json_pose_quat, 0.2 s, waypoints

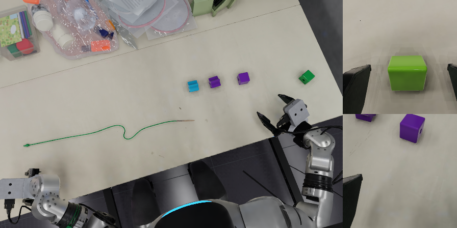R 238 -328 61, 84 31 -44, 36 -93 5, 80. L 223 412 27, 17 65 -74, 96 -27 -1, 64. Camera 126 11 857, 21 -7 -97, -29 -96 0
{"right": {"position": [0.238, -0.328, 0.061], "rotation": [0.079, -0.832, -0.169, -0.522], "gripper": 0.080}, "left": {"position": [0.223, 0.412, 0.027], "rotation": [0.222, -0.742, -0.564, -0.285], "gripper": 0.064}}

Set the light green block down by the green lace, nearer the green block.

{"left": {"position": [0.222, 0.412, 0.022], "rotation": [0.226, -0.738, -0.568, -0.285], "gripper": 0.053}}
